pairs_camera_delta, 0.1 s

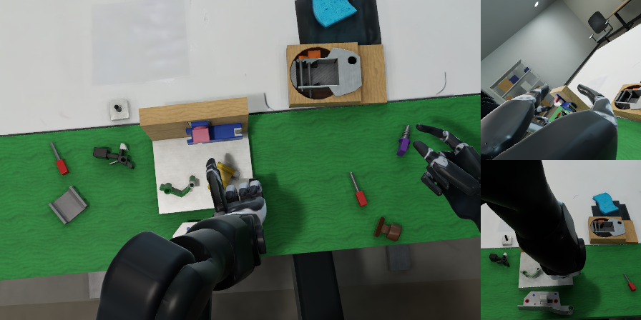R 264 -33 994, -85 -53 -5, 29 -54 79, 38, tips 6 93 173, 8 149 188, -6 94 121, -25 98 124, -43 98 120. L -43 13 1093, -35 -85 39, 15 36 92, 38, tips 4 113 164, 5 174 168, 14 113 108, 34 116 106, 51 119 104. Camera 1218, 0 -13 -99

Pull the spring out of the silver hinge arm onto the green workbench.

R: position x=+0 y=+0 z=+0 grip=+7 thumb thumb_x=+0 thumb_y=+0 thumb_z=+0 index index_x=+0 index_y=+0 index_z=+0 little little_x=+0 little_y=+0 little_z=+0 | L: position x=+2 y=+10 z=+1 rotation rx=-6.5 ry=+7.7 rz=-2.0 grip=+8 thumb thumb_x=+0 thumb_y=+0 thumb_z=+0 index index_x=+0 index_y=+0 index_z=+0
